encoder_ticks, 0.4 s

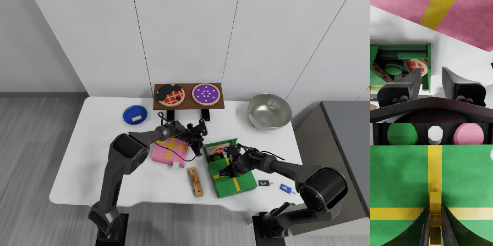R joints 32 86 -33 -7 31 26, 204 -179 72, 20 5 -98, 23 -97 0, 11. L joints -35 122 -77 -56 29 87, 345 -56 71, 14 -60 -79, 98 22 1, 30. Camera -131 37 982, 54 -1 -84, -1 -100 0
2414,3032,1675,1969,2397,2349,11,1645,3437,1175,1413,2379,3039,30

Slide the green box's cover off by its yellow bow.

2414,3032,1675,1969,2397,2349,0,1629,3468,1151,1375,2351,3075,29
